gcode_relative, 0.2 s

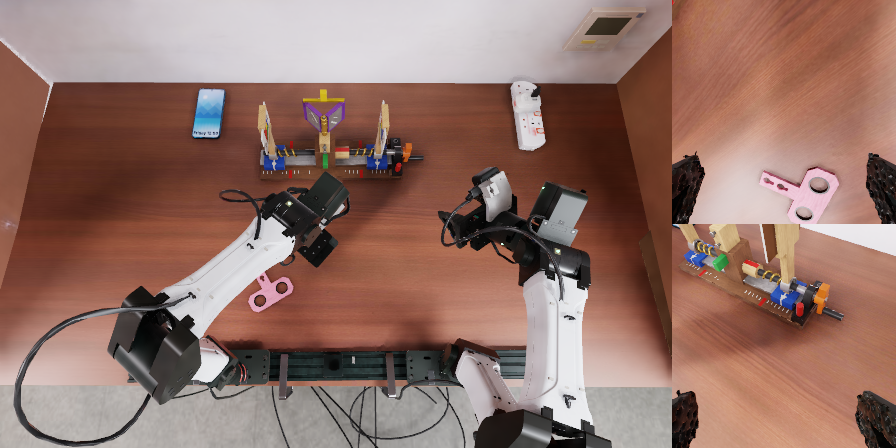R 303 -236 221, 64 47 -61, 55 -83 -6, 79. L 271 76 134, 24 7 -97, -63 -75 -21, 87. Camera 38 5 903, 31 0 -95, 0 -100 0

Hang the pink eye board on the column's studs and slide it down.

T1 G91 G1 X0.3 Y0.1 Z0.7 A0.1 B0.0 C0.2 S77.8
T2 G91 G1 X-22.4 Y15.4 Z-9.5 A0.1 B3.3 C-4.0 S87.9
